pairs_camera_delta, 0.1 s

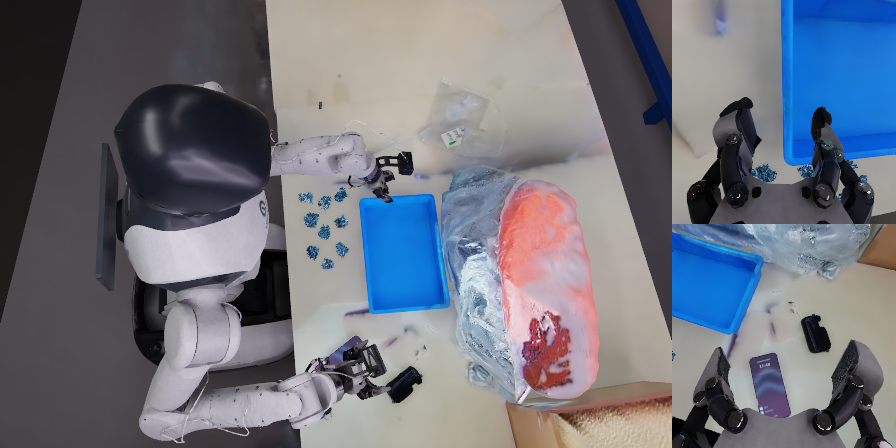R 108 357 1105, 76 -12 63, 38 88 -29, 120. L 165 -105 1372, 51 35 79, 6 89 -44, 62. Camera 1368, 0 -30 -95

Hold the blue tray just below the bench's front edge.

L: position x=+5 y=+10 z=+6 rotation rx=-0.2 ry=-1.3 rz=+0.1 grip=-3
